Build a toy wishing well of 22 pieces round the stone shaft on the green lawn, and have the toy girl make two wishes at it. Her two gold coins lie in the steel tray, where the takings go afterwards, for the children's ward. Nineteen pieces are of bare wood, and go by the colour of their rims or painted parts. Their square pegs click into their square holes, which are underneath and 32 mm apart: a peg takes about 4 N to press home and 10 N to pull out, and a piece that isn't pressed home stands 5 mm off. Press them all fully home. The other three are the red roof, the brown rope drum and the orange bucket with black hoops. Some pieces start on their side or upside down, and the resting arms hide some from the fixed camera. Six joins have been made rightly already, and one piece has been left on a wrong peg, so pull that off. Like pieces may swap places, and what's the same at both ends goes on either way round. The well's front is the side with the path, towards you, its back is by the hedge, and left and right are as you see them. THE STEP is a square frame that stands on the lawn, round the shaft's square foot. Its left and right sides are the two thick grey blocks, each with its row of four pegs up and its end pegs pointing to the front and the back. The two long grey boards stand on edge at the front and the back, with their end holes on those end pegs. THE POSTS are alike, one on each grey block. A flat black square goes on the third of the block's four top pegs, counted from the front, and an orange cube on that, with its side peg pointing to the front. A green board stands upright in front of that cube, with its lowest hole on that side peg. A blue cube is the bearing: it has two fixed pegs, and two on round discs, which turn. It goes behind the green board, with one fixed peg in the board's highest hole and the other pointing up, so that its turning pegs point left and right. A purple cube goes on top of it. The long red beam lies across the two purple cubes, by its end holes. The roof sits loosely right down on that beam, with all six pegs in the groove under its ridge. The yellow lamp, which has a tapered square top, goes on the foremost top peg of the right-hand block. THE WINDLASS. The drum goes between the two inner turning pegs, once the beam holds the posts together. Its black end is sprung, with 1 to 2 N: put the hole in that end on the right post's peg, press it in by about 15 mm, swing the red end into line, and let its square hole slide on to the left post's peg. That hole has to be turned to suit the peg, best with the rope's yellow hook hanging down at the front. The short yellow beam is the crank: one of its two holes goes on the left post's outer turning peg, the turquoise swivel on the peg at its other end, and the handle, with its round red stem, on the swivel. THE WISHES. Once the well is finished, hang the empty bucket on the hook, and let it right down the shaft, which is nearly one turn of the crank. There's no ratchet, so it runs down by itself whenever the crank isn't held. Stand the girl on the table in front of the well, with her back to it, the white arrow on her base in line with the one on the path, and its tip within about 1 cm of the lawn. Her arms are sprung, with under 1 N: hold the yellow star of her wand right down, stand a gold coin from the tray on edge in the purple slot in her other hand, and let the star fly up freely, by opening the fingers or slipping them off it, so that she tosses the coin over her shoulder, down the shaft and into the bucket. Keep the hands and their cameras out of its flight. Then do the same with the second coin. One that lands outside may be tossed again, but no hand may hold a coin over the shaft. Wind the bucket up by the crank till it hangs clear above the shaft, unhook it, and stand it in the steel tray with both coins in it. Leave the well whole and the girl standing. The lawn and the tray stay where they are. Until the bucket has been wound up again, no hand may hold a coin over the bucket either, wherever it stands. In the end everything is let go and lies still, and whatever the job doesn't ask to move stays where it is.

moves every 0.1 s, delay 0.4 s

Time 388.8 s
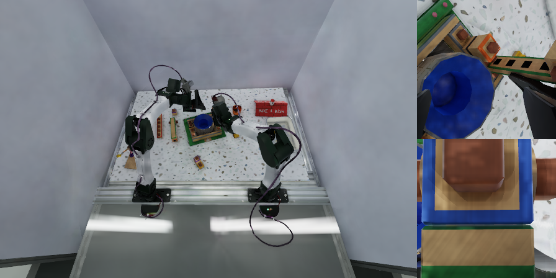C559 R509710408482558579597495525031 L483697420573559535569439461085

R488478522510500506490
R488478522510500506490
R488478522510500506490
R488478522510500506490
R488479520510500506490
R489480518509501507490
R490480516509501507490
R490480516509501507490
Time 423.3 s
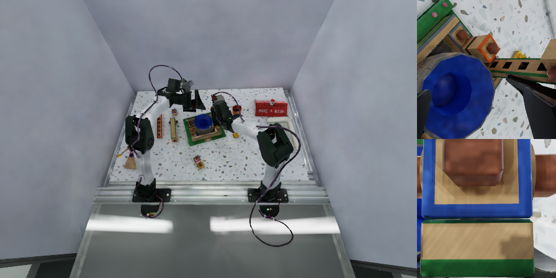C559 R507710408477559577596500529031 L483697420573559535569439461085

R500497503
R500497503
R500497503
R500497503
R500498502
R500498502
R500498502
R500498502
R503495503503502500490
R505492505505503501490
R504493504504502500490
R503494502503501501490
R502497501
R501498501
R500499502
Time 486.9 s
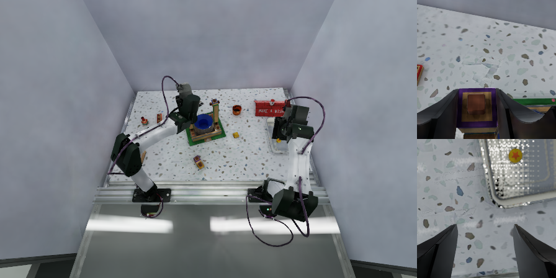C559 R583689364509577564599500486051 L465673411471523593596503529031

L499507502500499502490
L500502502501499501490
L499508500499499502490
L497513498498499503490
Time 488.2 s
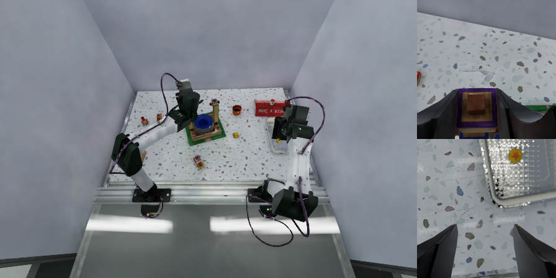C559 R583689364509577564599500486051 L466670412472521594596502528031

L498507498
L498507498
L498507498
L498507498
L498506498
L499503499
hold
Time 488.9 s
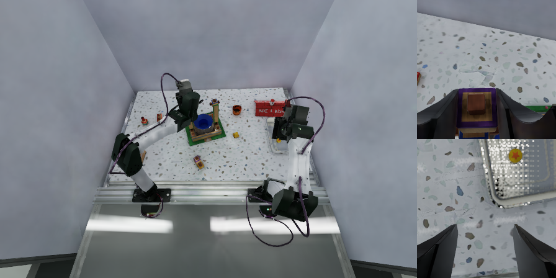C559 R583689364509577564599500486051 L466670412472521594596502528031

hold
hold
L498502498500497498490
L496505497500495496490
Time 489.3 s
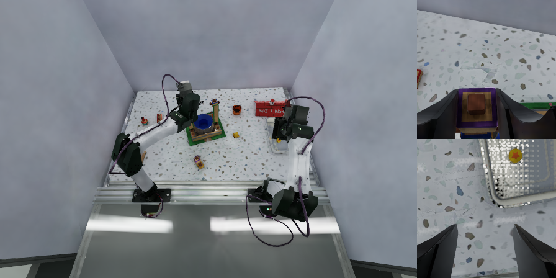C559 R583689364509577564599500486051 L466672412472521594596504528031

L496506497499496497490
L496507497499497499490
L496509497498498500490
L496510497497498501490
L496509497498498501490
L497509497
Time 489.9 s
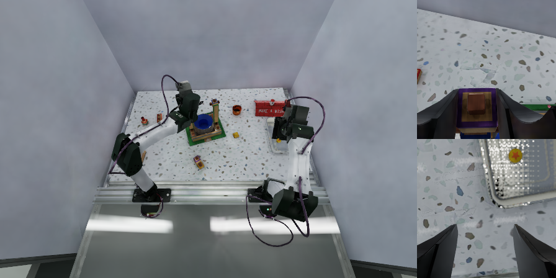C559 R583689364509577564599500486051 L465672412471521593596502530031

L496512496497498501490
L496512497497498502490
L497513497496499502490
L497516496495499503490
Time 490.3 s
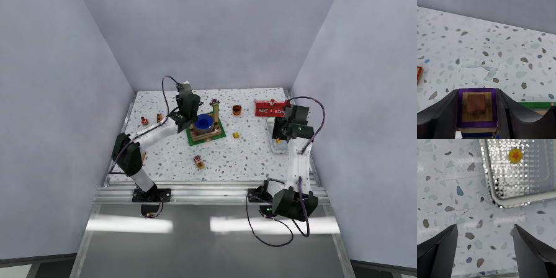C559 R583689364509577564599500486051 L465673412471522593595503530031

L497516497495499503490
L497514497495499503490
L497513497495499502490
L498513497496499502490
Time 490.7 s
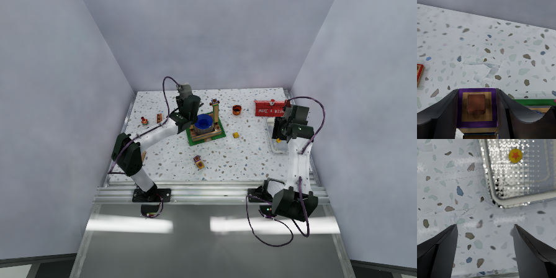C559 R583689364509577564599500486051 L465675411470523593595504530031

L498513497496499502490
L498513497495499503490
L497513497495499503490
L498513497495499503490
L498513497495499503490
L498513497495499503490
L497513497495499503490
L497513497495499503490
L497513497496499503490
L497513497496499503490
L497513497495499503490
L497513497495499503490
L497513497495499503490
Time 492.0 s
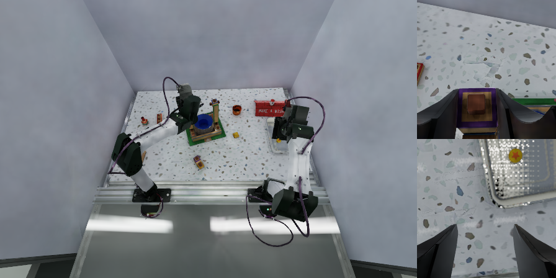C559 R583689364509577564599500486051 L465675411470523593595504530031

L498513497495499503490
L497513497495499503490
L497512497495499504490
L497512497495500504490
L498512497495500504490
L498512497495500504490
L498512497495500504490
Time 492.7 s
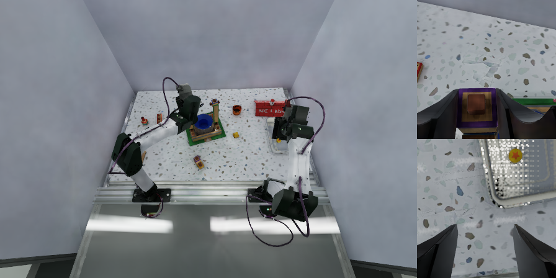C559 R583689364509577564599500486051 L465676411470523593595503530031

L498512497495500504490
L501513500496500504490
L504513502496501503490
L504522501493501505490
L504532499490502508490
L501543495486503510490
L499554491483504512490
L499553491483504512490
L498550490483504512490
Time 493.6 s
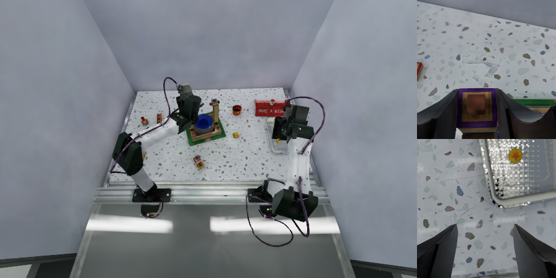C559 R583689364509577564599500486051 L465676412469523592595503531031

L498536493488503509490
L499523496493501506490
L499505498498500502490
L500488501503499498490
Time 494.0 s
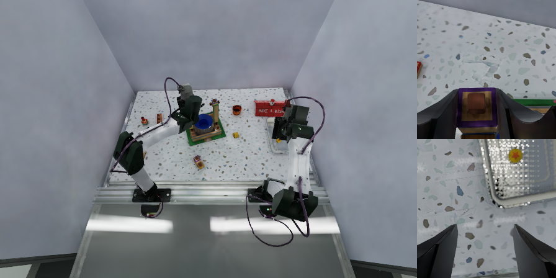C559 R583689364509577564599500486051 L465677412469524592595504531031

L500489501502500498490
L500490500
L499493500
L499495499
L499495499
L499495499
L499495499
L500495499
L500495498
L500496498
L499496499
L499495499
L499495499
L500496499
L500496499
L500495499
L500495499
L499496499
L499495499
L499495499
L500495498
L500496498
L500496498
L499495499
L499496499
L499496499
L500495498
L500496498
L500496498
L499495499501500500521
L499495499501500500521
L499496499501500499520
L500493500
L501491501503500497500
L501490502504500497500
L501489502504500497500
L502489502505500496500
